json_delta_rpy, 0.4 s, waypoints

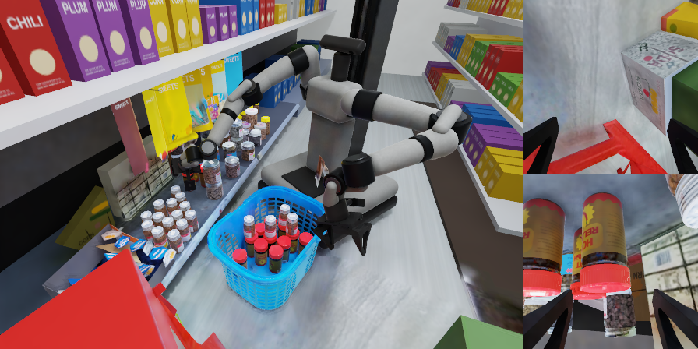R 528 -293 125, -12 -66 -75, 97 -22 5, 66. L 341 422 210, -5 47 -88, -22 86 47, 89. Camera 781 687 761, -45 -69 -56, -84 55 0

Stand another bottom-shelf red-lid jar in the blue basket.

{"right": {"position": {"x": -13.2, "y": -29.1, "z": -24.3}, "rotation": {"roll": -0.2, "pitch": 2.4, "yaw": 0.4}, "grip": 0.75}, "left": {"position": {"x": 0.2, "y": 0.2, "z": 0.2}, "rotation": {"roll": 0.1, "pitch": -0.1, "yaw": 0.1}}}
